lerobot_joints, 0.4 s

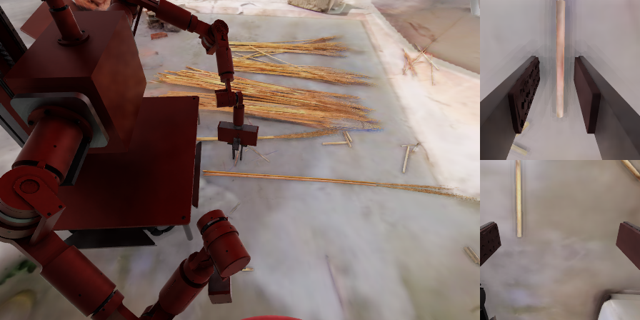R joints 141 -57 -103 -102 51 141 26, 322 -414 218, 3 -2 -100, 1 -100 2, 94. L joints -150 -85 -150 -72 -69 48 23, 377 158 14, -3 -10 -99, -97 23 1, 26. Camera 352 -623 951, 3 63 -78, 100 -5 0
{"right_j1.pos": 141.0, "right_j2.pos": -57.3, "right_j3.pos": -102.6, "right_j4.pos": -102.4, "right_j5.pos": 51.1, "right_j6.pos": 140.7, "right_j7.pos": 25.9, "right_grip.pos": 100, "left_j1.pos": -150.2, "left_j2.pos": -84.7, "left_j3.pos": -150.2, "left_j4.pos": -71.7, "left_j5.pos": -69.5, "left_j6.pos": 47.8, "left_j7.pos": 22.9, "left_grip.pos": 28}

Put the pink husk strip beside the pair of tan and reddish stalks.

{"right_j1.pos": 141.0, "right_j2.pos": -57.3, "right_j3.pos": -102.6, "right_j4.pos": -102.4, "right_j5.pos": 51.1, "right_j6.pos": 140.7, "right_j7.pos": 25.9, "right_grip.pos": 100, "left_j1.pos": -150.2, "left_j2.pos": -84.7, "left_j3.pos": -150.2, "left_j4.pos": -71.7, "left_j5.pos": -69.5, "left_j6.pos": 47.8, "left_j7.pos": 22.9, "left_grip.pos": 16}
